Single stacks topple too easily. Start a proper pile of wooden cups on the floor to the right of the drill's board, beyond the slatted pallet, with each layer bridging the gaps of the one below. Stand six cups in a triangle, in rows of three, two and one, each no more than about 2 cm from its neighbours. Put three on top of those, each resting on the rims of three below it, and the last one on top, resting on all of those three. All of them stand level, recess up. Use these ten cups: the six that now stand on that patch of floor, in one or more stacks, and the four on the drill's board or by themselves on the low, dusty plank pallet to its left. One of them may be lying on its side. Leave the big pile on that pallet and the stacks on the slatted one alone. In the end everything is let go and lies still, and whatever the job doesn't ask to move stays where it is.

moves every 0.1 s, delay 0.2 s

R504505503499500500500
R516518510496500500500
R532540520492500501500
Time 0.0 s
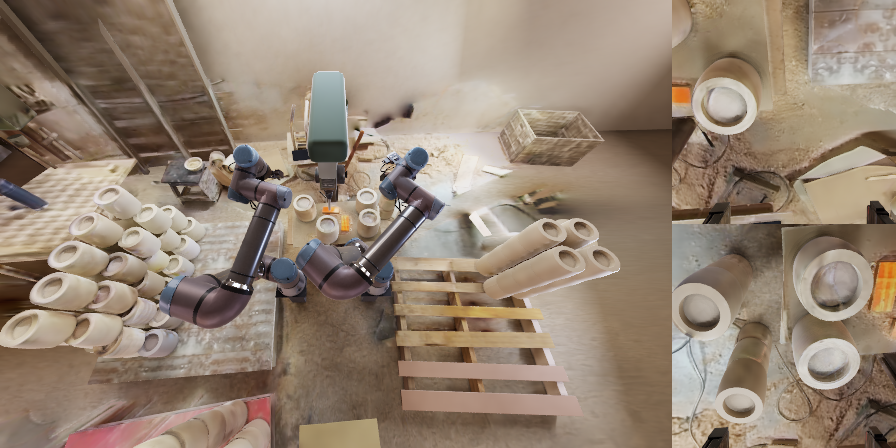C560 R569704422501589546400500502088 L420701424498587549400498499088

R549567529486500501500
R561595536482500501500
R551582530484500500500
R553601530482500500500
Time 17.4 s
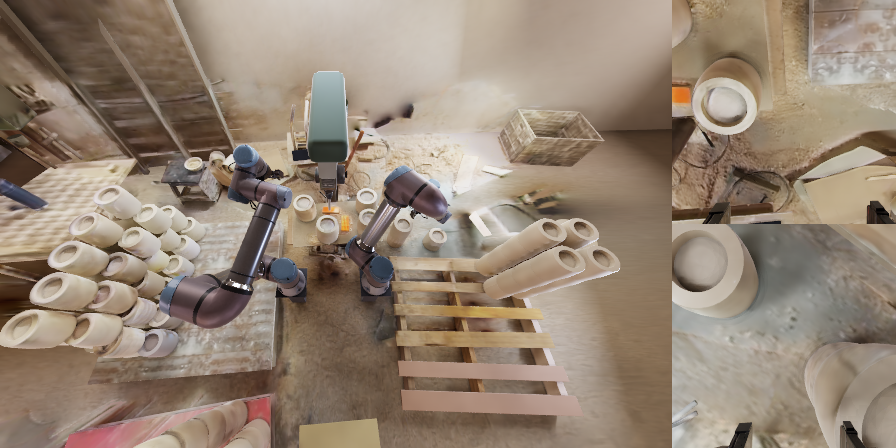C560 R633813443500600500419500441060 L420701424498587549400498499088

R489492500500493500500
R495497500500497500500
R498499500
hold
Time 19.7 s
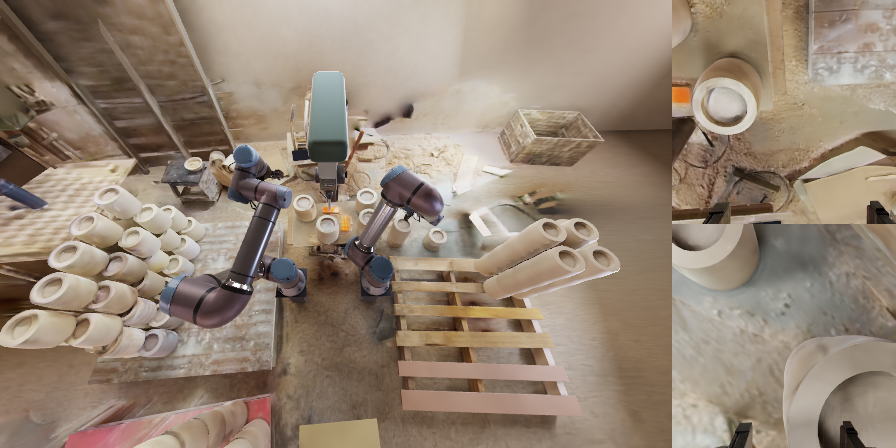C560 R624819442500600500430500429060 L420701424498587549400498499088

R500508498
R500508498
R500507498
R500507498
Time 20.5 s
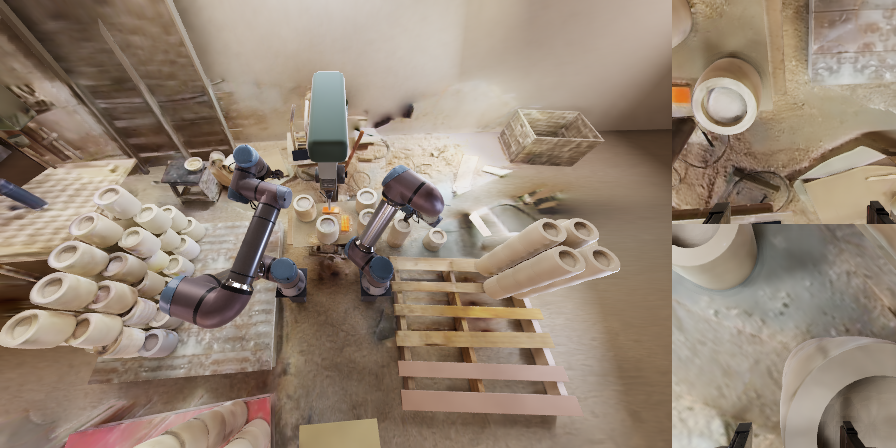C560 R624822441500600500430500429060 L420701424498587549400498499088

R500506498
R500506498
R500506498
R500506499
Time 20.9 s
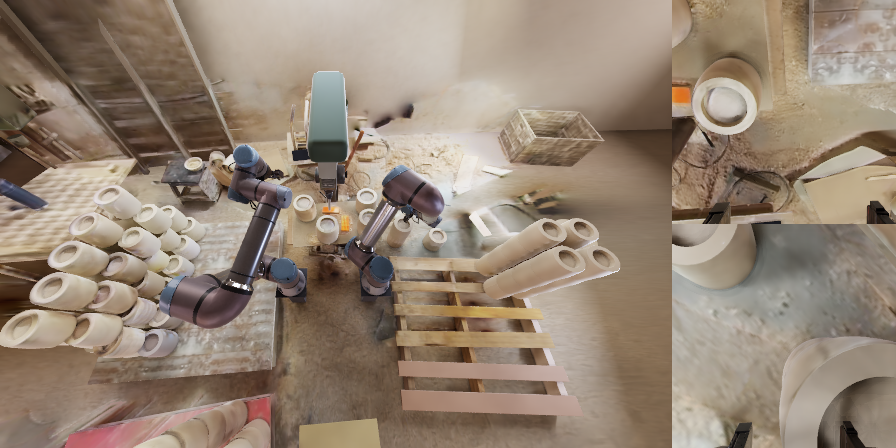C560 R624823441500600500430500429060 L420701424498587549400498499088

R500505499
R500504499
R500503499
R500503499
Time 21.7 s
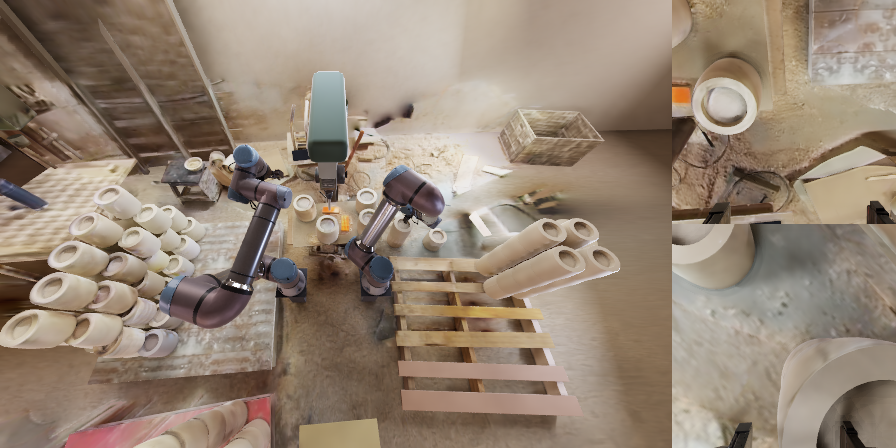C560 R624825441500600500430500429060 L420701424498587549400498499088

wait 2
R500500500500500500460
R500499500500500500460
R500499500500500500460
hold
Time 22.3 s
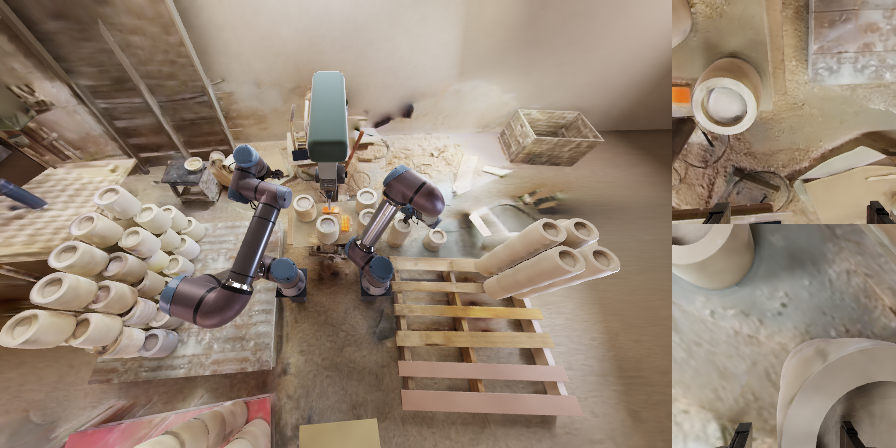C560 R624825441500600500429500429060 L420701424498587549400498499088

R500499500500500500460
R500499501500500500465
R500493501500500500475
R500487501500500500475
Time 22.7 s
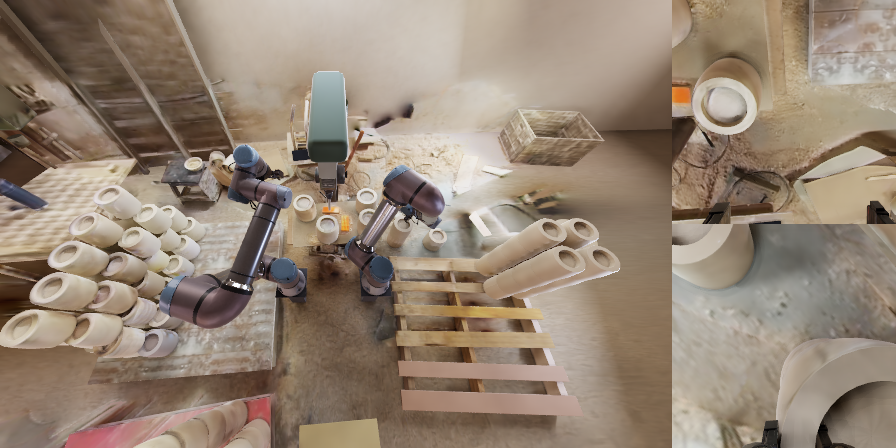C560 R624825441500600500429500429026 L420701424498587549400498499088

R500481501500500500475
R501482502
R501486501
R501491501
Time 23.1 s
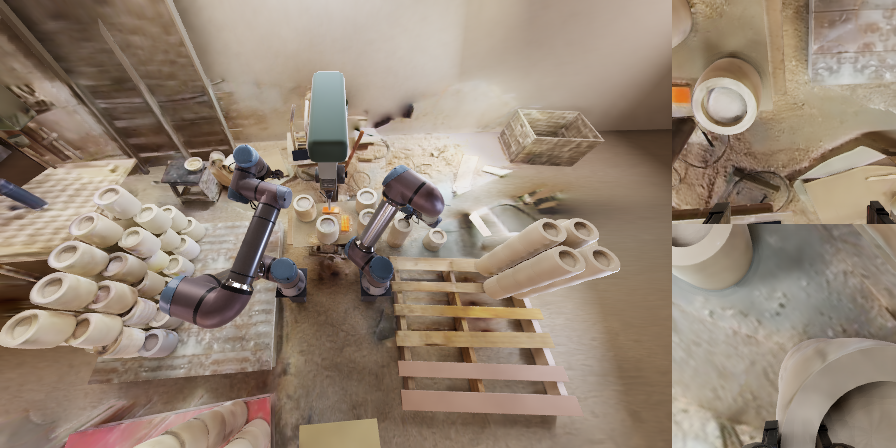C560 R623823440499600500429499429026 L420701424498587549400498499088

R501494501
R501496502
R501497502
R501498502
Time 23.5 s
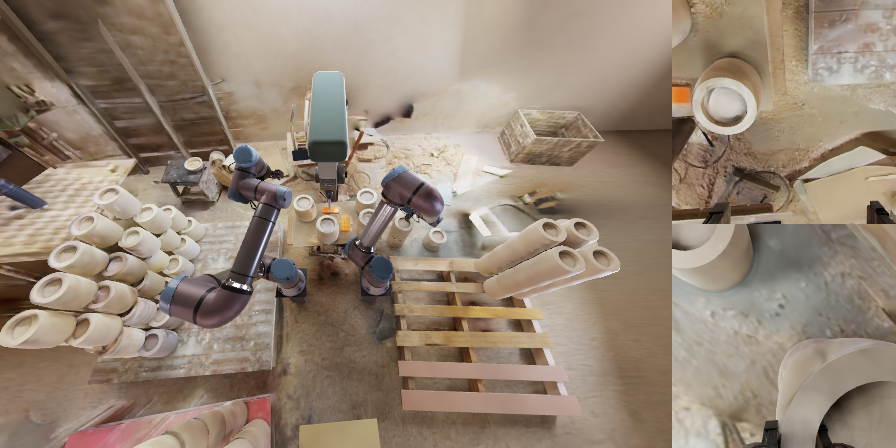C560 R623820440499600499429499429026 L420701424498587549400498499088

hold
hold
hold
hold
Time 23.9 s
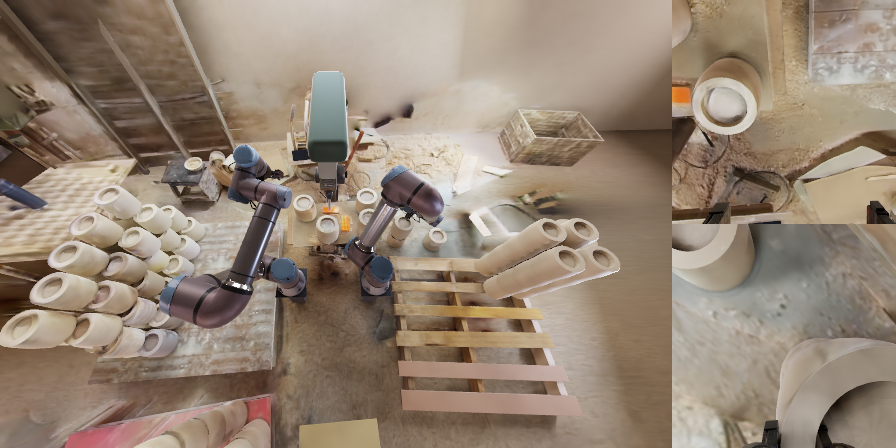C560 R624820441500600500429500429026 L420701424498587549400498499088

hold
R507499504500498500490
R525496514500495500490
R548490527500490500490
R568487536500486500490
R576484539500484500490
R568485534500486500490
R549489523499490501490
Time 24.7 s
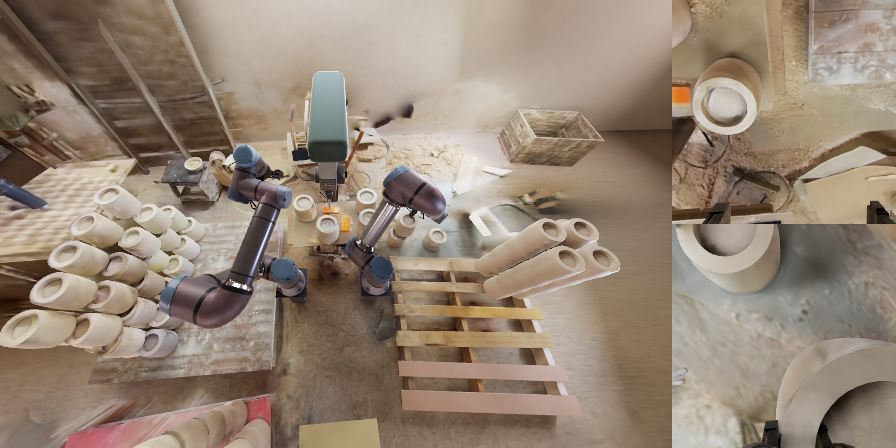C560 R633817446500600500434500424026 L420701424498587549400498499088

R530494514499493501490
R516498506499496501490
R507500502
R503501500
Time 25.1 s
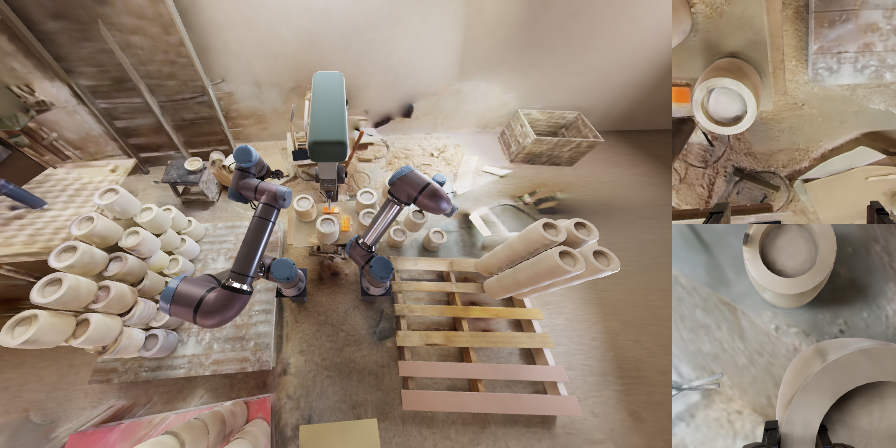C560 R646814453500600500442500419026 L420701424498587549400498499088

R501502499
R500502499
hold
hold
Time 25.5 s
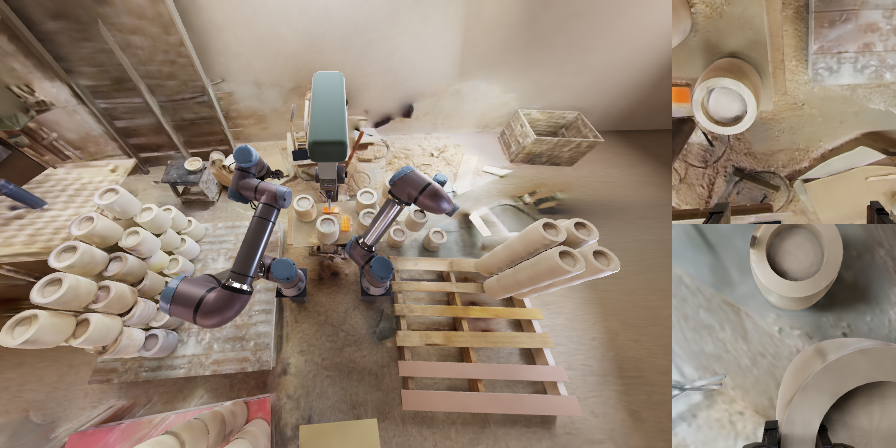C560 R648814454500600500443500418026 L420701424498587549400498499088

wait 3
R506507506500498500490
R523526520500493500490
R544554538500485500490
R562584553501477499490
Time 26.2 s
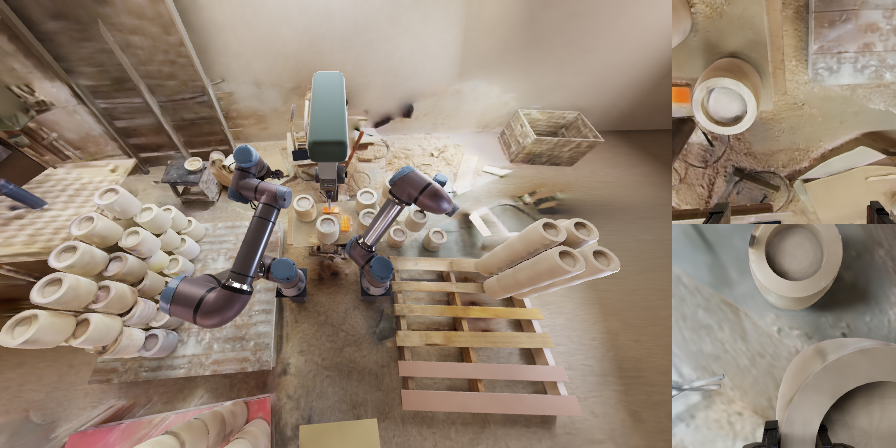C560 R648815454499600499444499417026 L420701424498587549400498499088

R553574545501480499490
R555591547501477499490
R549594542500477500490
R541585535500480500490
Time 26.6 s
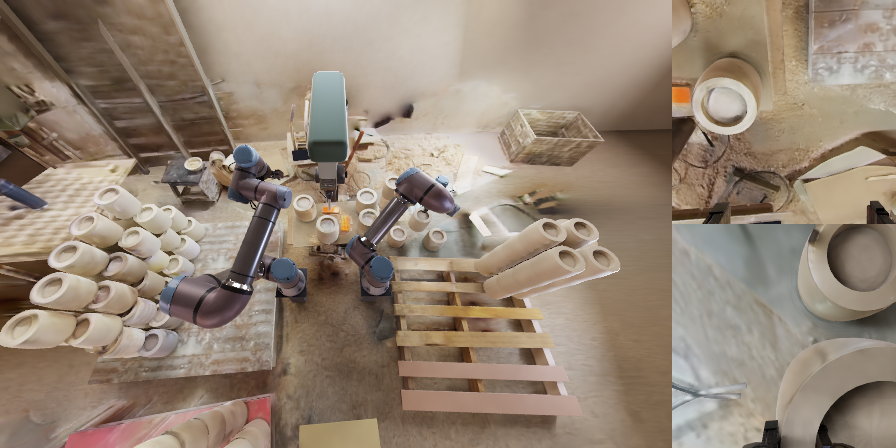C560 R660830464500600500456499410026 L420701424498587549400498499088

R529564525500485500490
R518541515500491500490
R510522508500495500490
R505510504
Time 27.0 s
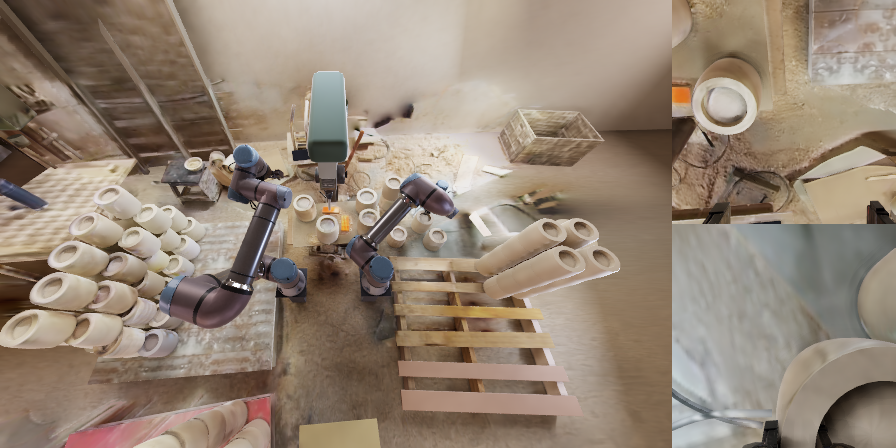C560 R670850472500600500472499404026 L420701424498587549400498499088

R503504502
R502501501
hold
hold
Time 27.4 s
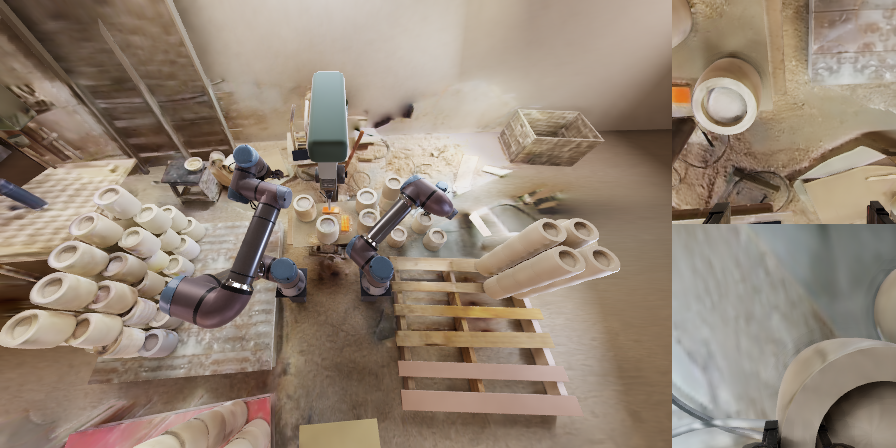C560 R671854473500600500474499403026 L420701424498587549400498499088

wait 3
R500501499
R500501498
R501502497
R501503497
R501503497
R501503497
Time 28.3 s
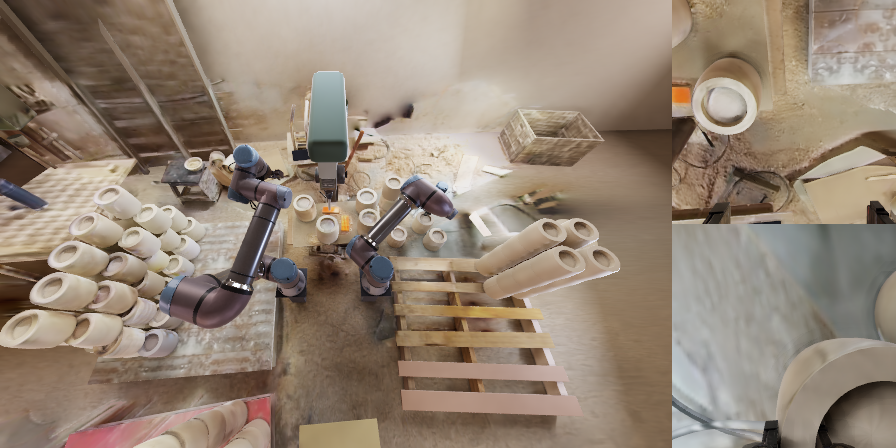C560 R672854473500600500475499403026 L420701424498587549400498499088

R501504497
R501504497
R501504497
R501504497
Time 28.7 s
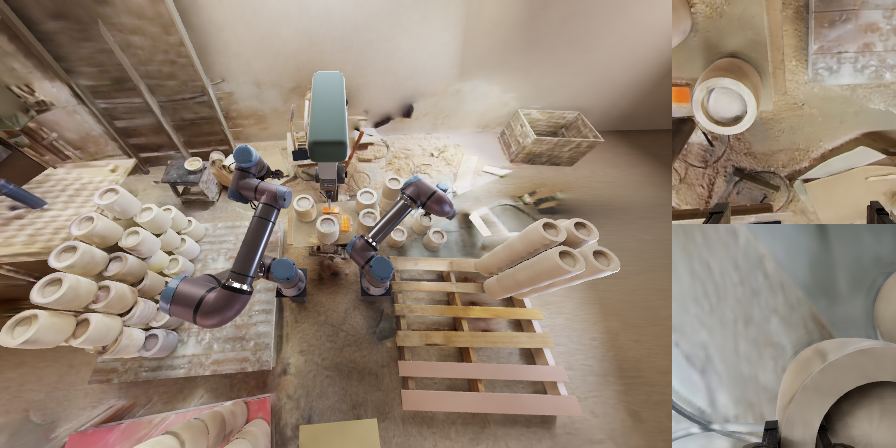C560 R672854473500600500475500403026 L420701424498587549400498499088

R501504497
R501505497
R501505497
R501504497
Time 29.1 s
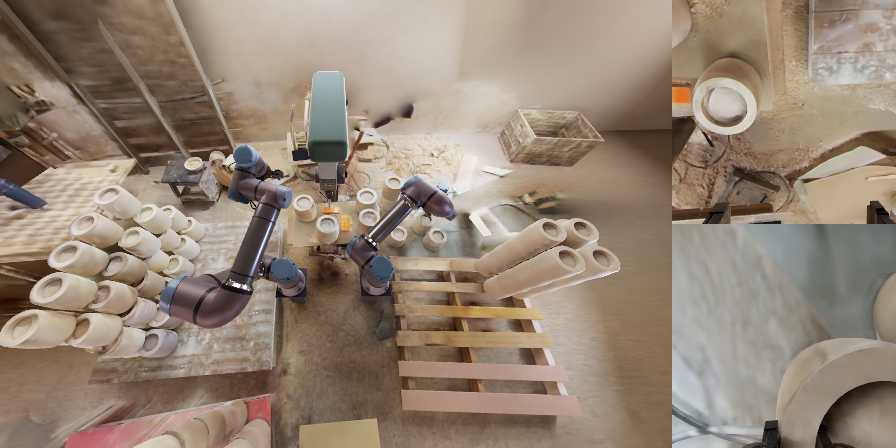C560 R673855472500600500475500403026 L420701424498587549400498499088

R500503497
R500503498
R499502499
hold
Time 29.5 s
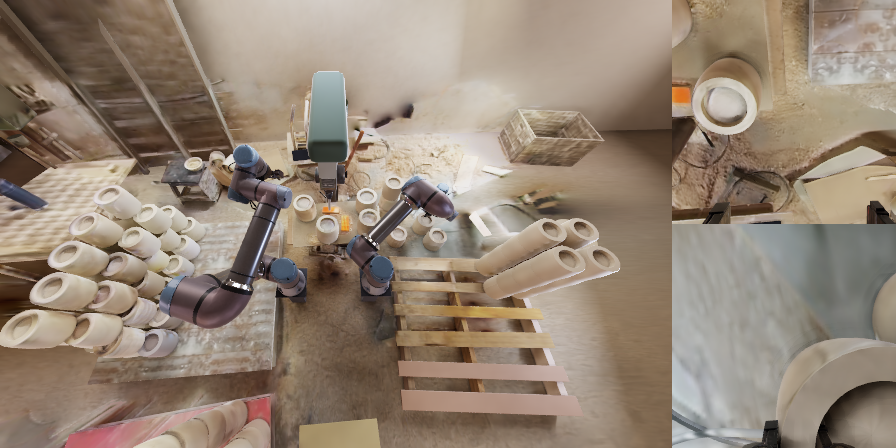C560 R673856471500600500475500403026 L420701424498587549400498499088

hold
hold
R500500500500500500535
R500500500500500500535
R500500500500500500535
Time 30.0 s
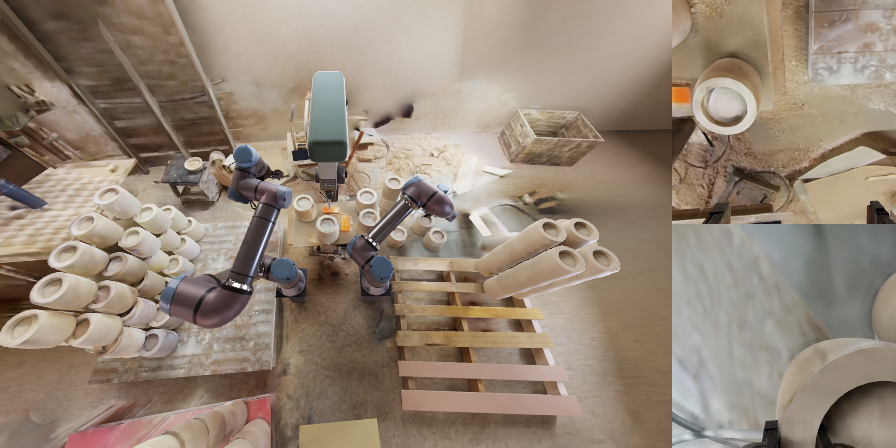C560 R673856471500600500475500403026 L420701424498587549400498499088

R500500500500500500535
R500494500500500500532
R500488500500500500515
R500482500
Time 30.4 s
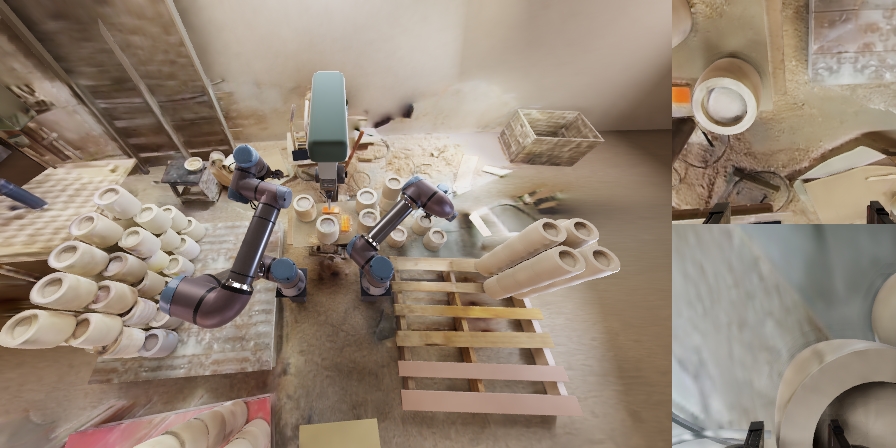C560 R673856471500600500475500403052 L420701424498587549400498499088

R500476500
R500474500
R500477500
R500483500
